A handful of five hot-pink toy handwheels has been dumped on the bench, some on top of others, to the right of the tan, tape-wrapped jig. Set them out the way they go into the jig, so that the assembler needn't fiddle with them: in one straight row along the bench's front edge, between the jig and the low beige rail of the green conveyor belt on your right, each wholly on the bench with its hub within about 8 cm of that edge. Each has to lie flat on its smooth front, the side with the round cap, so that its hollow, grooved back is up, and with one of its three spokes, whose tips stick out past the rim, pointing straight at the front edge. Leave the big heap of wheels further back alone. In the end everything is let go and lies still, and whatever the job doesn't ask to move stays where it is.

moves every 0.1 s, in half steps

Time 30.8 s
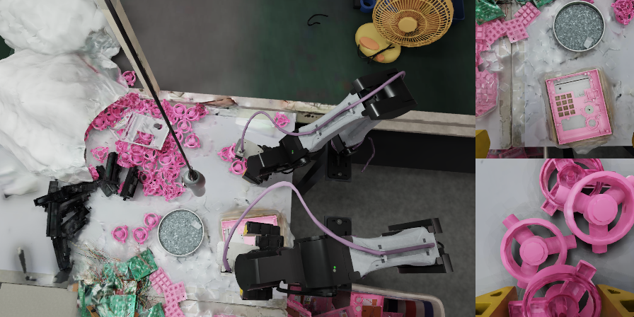C574 R509767321449585513539510592051 L505697252454589505509499600094

R517434511498502493490
R537422530500504483490
R556424551501504476490
R579458568501508467490
R592488569499510463490
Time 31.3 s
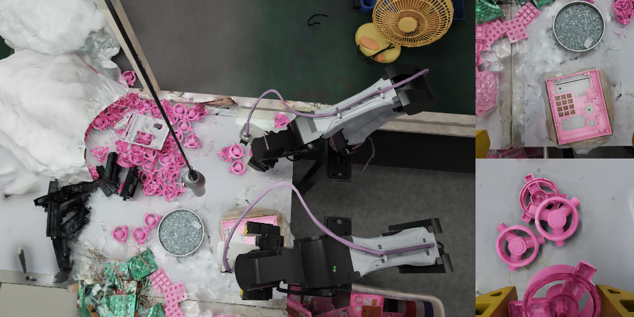C574 R514753329454587515544507590051 L505697252454589505509499600094

R592504563498510465490
R586522558494512466490
R580534552491514469490
R573544543490514470490
R556532523491508478490
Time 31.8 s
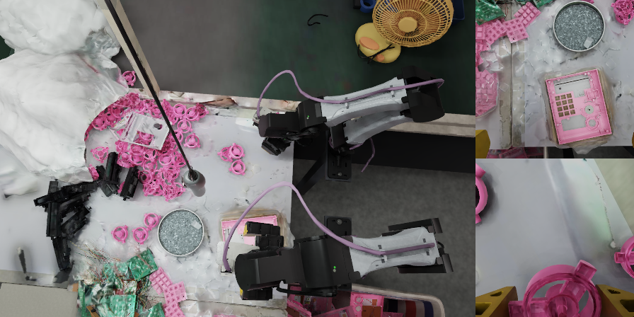C574 R527758342471594519554500584051 L505697252454589505509499600094

R537530511490504485490
R526530505491502489490
R521532504491502492490
R514528503491502492490
R508522500491502494490
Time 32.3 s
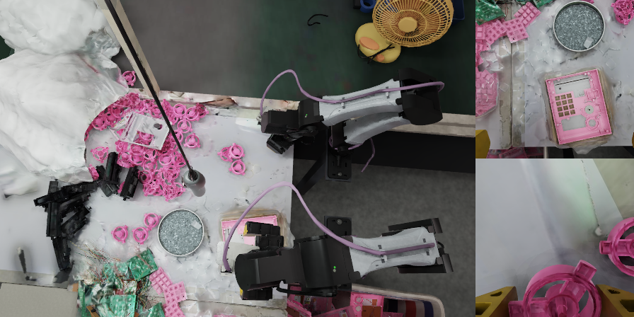C574 R531764344478596517556498583051 L505697252454589505509499600094

R506518500493502496490
R507514498494502497490
R507516498494502497490
R506518497494502497490
R506518497494502497490
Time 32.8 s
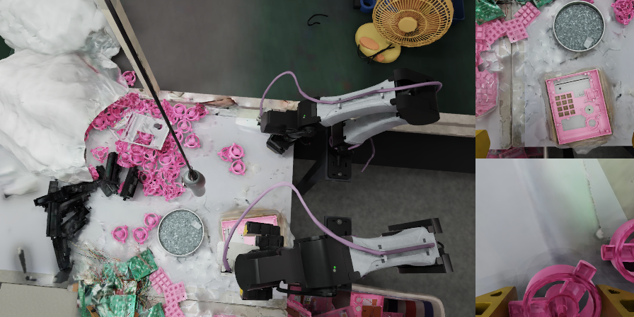C574 R532767345478596517556498583051 L505697252454589505509499600094

R504512496494502497490
R503506497493502499490
R503504497493502499490
R504502496494502497490
R507504496494502497490
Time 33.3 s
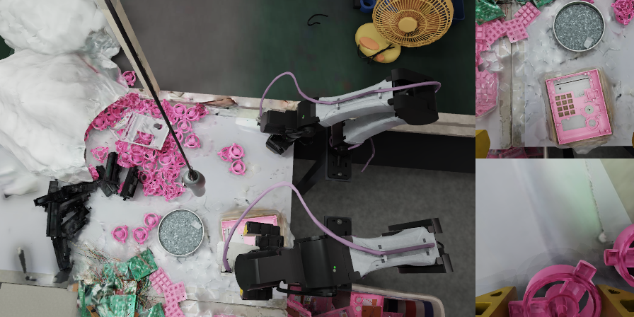C574 R531768345478596516556499583051 L505697252454589505509499600094

R507504496496502496490
R507504496496502496490
R507502496494502494490
R507502496494502497490
R507502496494502497490
R507500496494502497490
R507500496494502497490
R507500496494502497490
R507500496494502497490
R507500496494502497490
